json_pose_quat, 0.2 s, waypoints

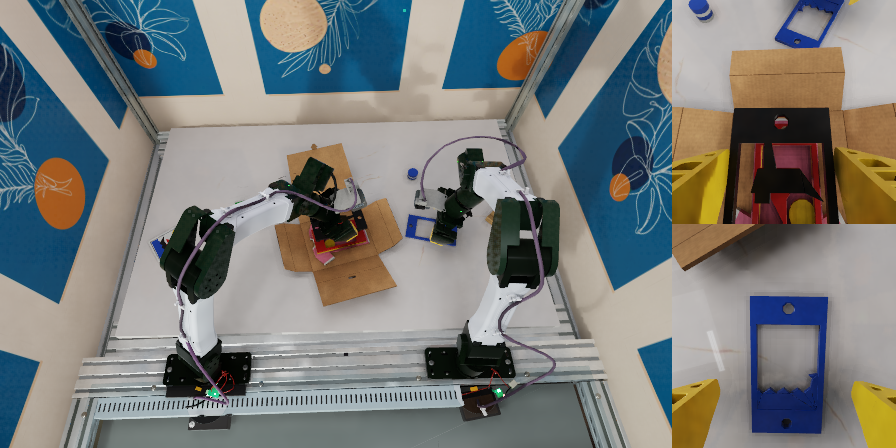R 355 -271 52, 8 33 -94, 97 -24 0, 92. L 349 -33 91, 17 -62 -76, -97 -25 -1, 71. Camera -170 -9 956, 50 1 -86, -2 -100 -2
{"right": {"position": [0.355, -0.271, 0.052], "rotation": [0.107, -0.776, -0.606, -0.135], "gripper": 0.092}, "left": {"position": [0.349, -0.033, 0.091], "rotation": [0.208, 0.741, -0.577, 0.274], "gripper": 0.071}}

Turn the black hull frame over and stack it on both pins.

{"right": {"position": [0.357, -0.271, 0.053], "rotation": [0.103, -0.778, -0.605, -0.136], "gripper": 0.091}, "left": {"gripper": 0.060}}
